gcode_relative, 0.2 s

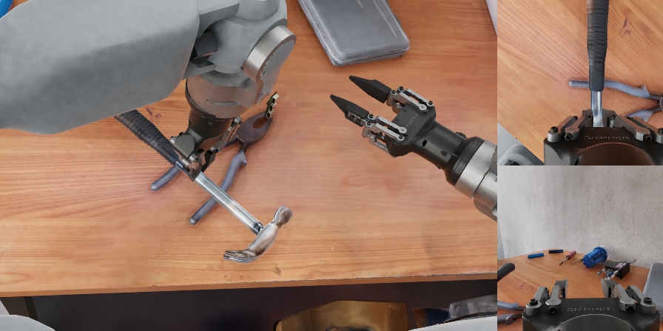R 549 -125 101, 69 71 -13, 71 -70 -3, 45. L 452 81 48, 2 3 -100, 68 -73 0, 15. Camera -8 190 855, 49 -19 -85, -10 -98 16

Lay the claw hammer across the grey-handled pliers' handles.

T1 G91 G1 X0.0 Y0.0 Z0.0 A0.0 B0.0 C0.0 S44.9
T2 G91 G1 X0.2 Y-0.6 Z-5.0 A0.4 B0.0 C0.5 S0.0
